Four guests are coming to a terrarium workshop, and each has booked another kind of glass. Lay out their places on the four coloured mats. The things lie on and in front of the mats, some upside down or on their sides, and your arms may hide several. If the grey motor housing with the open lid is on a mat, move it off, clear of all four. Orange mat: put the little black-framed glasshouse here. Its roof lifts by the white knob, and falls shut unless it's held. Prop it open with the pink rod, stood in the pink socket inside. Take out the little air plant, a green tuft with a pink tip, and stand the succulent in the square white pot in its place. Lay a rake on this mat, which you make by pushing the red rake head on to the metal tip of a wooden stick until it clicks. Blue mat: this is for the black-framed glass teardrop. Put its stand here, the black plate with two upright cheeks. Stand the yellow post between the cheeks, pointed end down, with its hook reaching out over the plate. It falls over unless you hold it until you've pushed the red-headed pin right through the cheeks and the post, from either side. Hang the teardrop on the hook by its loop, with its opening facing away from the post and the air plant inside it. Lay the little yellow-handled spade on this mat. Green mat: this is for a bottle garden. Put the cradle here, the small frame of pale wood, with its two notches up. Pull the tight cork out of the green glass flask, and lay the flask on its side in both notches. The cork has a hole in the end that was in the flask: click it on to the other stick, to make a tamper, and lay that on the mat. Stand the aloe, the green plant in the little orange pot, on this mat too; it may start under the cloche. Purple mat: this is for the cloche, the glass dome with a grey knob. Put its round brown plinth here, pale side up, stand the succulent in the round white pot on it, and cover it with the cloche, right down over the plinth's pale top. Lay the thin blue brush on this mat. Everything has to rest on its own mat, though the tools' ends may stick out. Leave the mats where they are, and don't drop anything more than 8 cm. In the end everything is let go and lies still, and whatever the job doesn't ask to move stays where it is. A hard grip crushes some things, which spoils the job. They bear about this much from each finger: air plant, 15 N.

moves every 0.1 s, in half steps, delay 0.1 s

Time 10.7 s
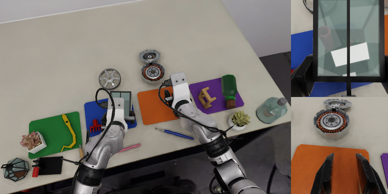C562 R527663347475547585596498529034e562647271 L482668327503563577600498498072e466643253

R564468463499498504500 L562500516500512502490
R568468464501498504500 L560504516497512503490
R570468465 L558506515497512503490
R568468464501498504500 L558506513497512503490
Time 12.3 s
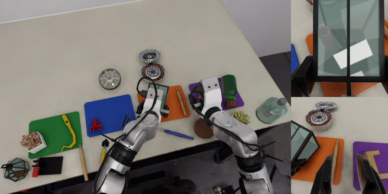C562 R542655339473545585595500531034e574647264 L510671336518564575598499478072e479640264

L503516497
L505516497
L505516497
L505512497
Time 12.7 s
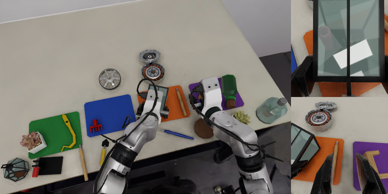C562 R542655339473545585595500531034e574647264 L510673336518564575598499478072e480640263

L505508497
L505504497
L505504497
L505504497500502502514
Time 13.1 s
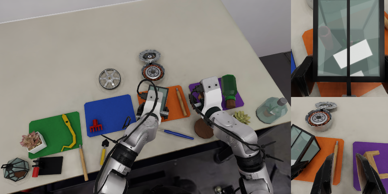C562 R542655339473545585595501531034e574647264 L510674336518564575598499478072e480640263

L505504497502502502512
L503504497500500502510
L500512492
L498514491
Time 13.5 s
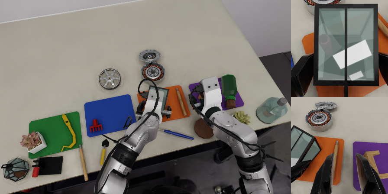C562 R542655339472545585595501531034e574647264 L512673336518562576597499478082e480640263

L497510493
L497508495
L498506498
hold
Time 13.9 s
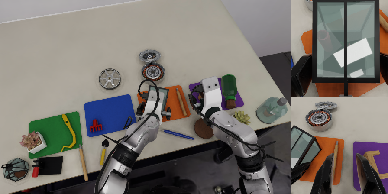C562 R542655339472545585595501531034e574647264 L511673336518564575597499478082e480640263

hold
hold
hold
L499490494
L497480487
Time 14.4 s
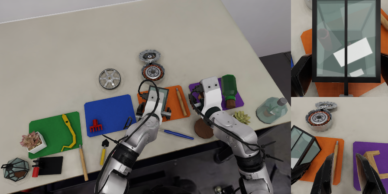C562 R542655339472545585595501531034e574647264 L511674335517564575598500478082e480641263

L498472481
L496468483
L498468481
L498468481
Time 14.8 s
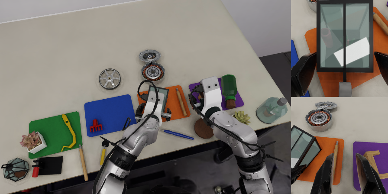C562 R542655339472545585595501531034e573647264 L511669332517564575598500478082e478642262

R489528495489506495507 L495466478
R477556491477510493507 L491462475
R477556491477510493500 L492470480
R481554492477510493511 L471474475501492496491
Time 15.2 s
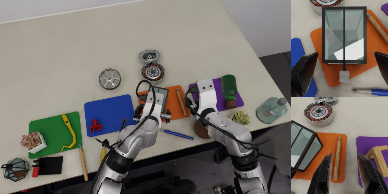C562 R539662338477554581596502527040e570648265 L510664329517564575598500478082e477643260

R481554492479510491511 L448476468501484496491
R476560490477510493506 L433472460503480495494
R485540493485506493500 L429476461505480497494
R493518496493502496500 L424486464503480497494
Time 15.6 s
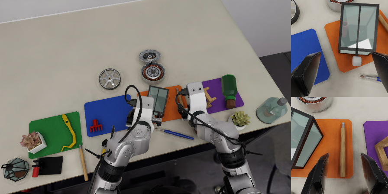C562 R536671337483564575598501521050e565649266 L499661322510563577599498489071e474646255

L424492466502480498500
R496498501 L452494479502488498500
R494498501 L452500479502486500493
R496498501 L442508476500482500493
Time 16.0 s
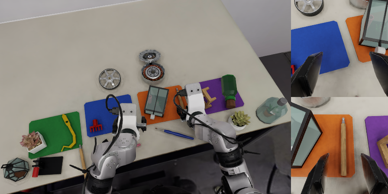C562 R536671337484564575598500520050e564649266 L489661318502563578600498499065e470648249

R496498501 L425514468498478502495
R496498499 L423516470498478500500e465500455
L423518470498478500500e464498453
L430518474500480498500
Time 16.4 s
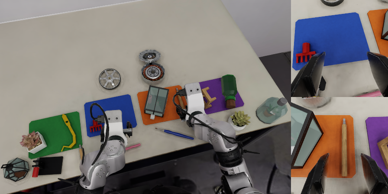C562 R536671337484565575598500521050e564649266 L475665312490565575599500513061e466649242

L457510484501488496500
L460508487502490498500
L460508489502492500500
L458510486500490502500
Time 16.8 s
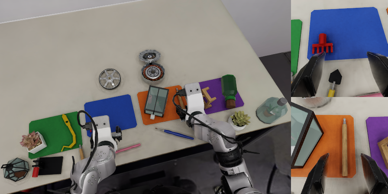C562 R536671337484564575598500521050e564649266 L468667309487565574598498519061e463648237

L465506490502492502500
L469508491500494500500
L471508491
L475506492500494500500
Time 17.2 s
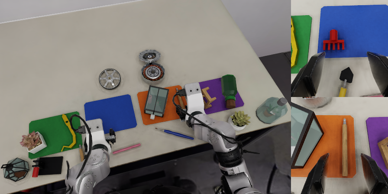C562 R536671337484564575598500521050e564649266 L464668308485565574598498521061e461648234

L477508491500494502500
L475508492500494502500
L475508492
L481506494
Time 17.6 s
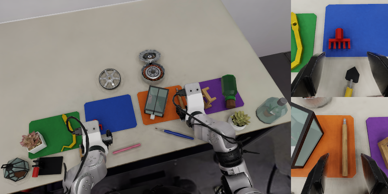C562 R536671337484564575598500521050e564649266 L461669307483565574597498523061e460648233

L487502495
L491502496
L491502496
L491502496
L491502496
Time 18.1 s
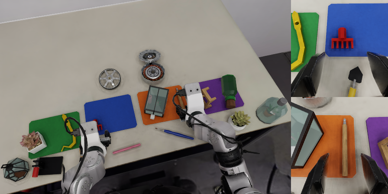C562 R536671337484564575598500521050e564649266 L460670307483565574597499524061e460647232

L494502499
L496500499
hold
hold
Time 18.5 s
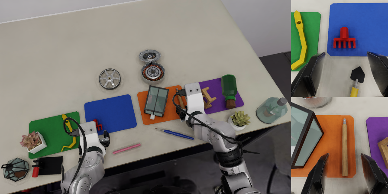C562 R536671337484564575598500521050e564649266 L459670307482565574597499525061e460647232

hold
hold
R498516516500500500477 L498516516
R497532532500502498477 L495534530500502500500
R496538542500502498486 L493542539
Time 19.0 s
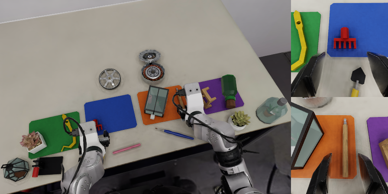C562 R535673339484565575598501521029e563649267 L459672309482565574597499524061e460647233

R496536542 L493540539
R496528534 L494530534
R500522529 L494522525
R500510516 L498512516
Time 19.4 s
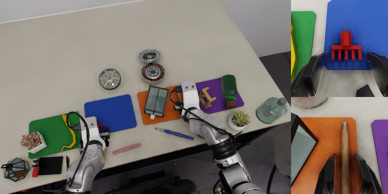C562 R534679345485564575598500520027e562647270 L457678314482565574597499524061e460647237

R500504510 L502504509
R500502502498500500473 L505504503498502500460
R500502500498500498473 L506504501498502500460
R500504498498500500487 L506504499498502500460
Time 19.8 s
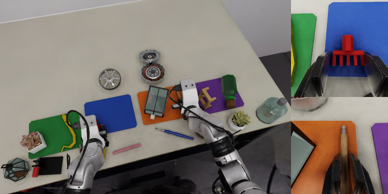C562 R534679346485564575598500520009e561647271 L457678315482565574597499525042e460647238

R500504500498500500492 L506504499498502498460
R500502500498500500492 L506504499498502498460
R500502498498500500492 L506504499498502500460
R500496498 L504498499
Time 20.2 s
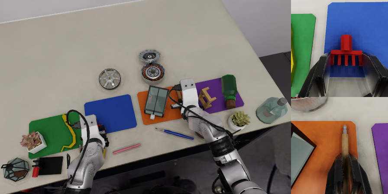C562 R534679346485564575598500520009e561647272 L457678315482565574597499524042e460647238

R500490498 L502490498
R500470500 L502472498
R500452502 L500452500
R499456504 L497456503
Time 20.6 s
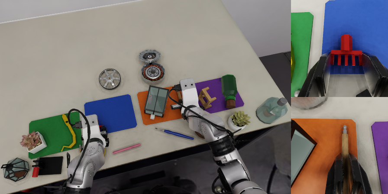C562 R534676345485566574598499520009e561646272 L458676315483567572597500523042e460646238

R501470506 L495468505
R503484507 L493484505
R503488507 L493484505
R502486509 L493486505
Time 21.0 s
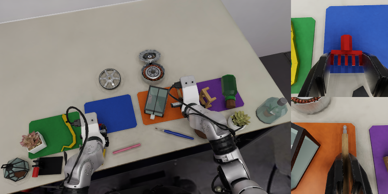C562 R534674345485566573598499520009e561646273 L458674315483567572597500523042e460646239

R502486509 L495486505
R503490507 L495490505
R501494504 L497492505
R500496502 L499494504
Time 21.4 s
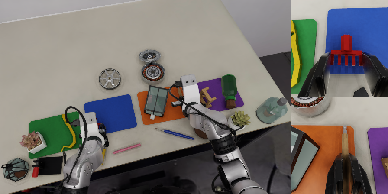C562 R534673345485565575598499520009e561646273 L458672315483566573597500523042e460646239

hold
hold
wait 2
R507484479502482500492 L512496501500516500490
R514466458502466500492 L525490500500532500490
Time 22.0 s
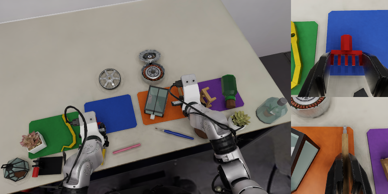C562 R535672345484564575598500522009e564645272 L457672315483565574597500522042e458645239

R515458444502454500492 L535488498500544500490
R502458439501450504492 L544492498498546498490
R500466445499452504492 L542492497498546498490
R499470449499452504492 L540490497500544498490
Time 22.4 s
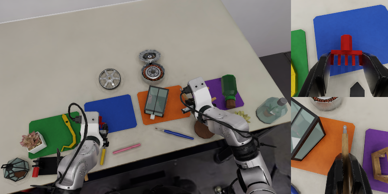C562 R538664335461563567586498551009e577641269 L464669315507565575600498492042e453640238

R496476454499452504492 L535490498500544500490
R495482458499452504492 L535490498500544500490
R490486463499452504492 L533490497500544502490
R491488469500454502492 L530494495500542502490
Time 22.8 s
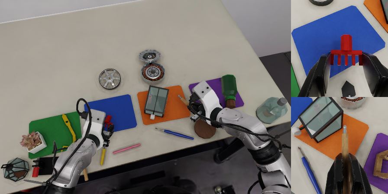C562 R536660328444562555570500572009e585636268 L470667314525565572595498469042e449636239

R494492474498456502492 L530494497500542502490
R495496478498456502492 L528492496500542502490
R492496482500456500492 L525492498500542502490
R492498482500456500492 L526494496500542502490
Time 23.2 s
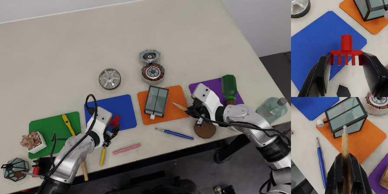C562 R533658323429561536546502589009e588631269 L477664314544564563583498444042e447631242

R489500483500456498492 L524494495498542502490
R488500483500456498492 L524494495500542502490
R481502483501456496492 L523492497500542502490
R478502481499458494492 L523494497500542502490
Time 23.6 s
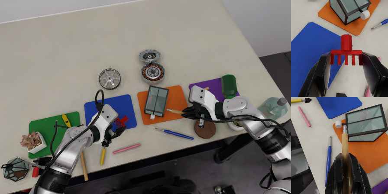C562 R528656319422561512515500599009e586628274 L483662313561564547562498422042e447628247

R464502477500458492492 L523492497500542502490
R456502476500458492492 L524494495500540502490
R459506482497472493492 L521492497500540502490
R471508493497488495492 L523492497500542502490
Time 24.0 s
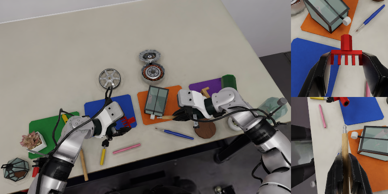C562 R520655314423563494492499600009e582627278 L488660312570563532543499410042e449626252

R487508501 L521492497500542502490
R499504506 L521492497500542502490
R505502507 L519494498500534502490
R505500507 L516496500500524502490
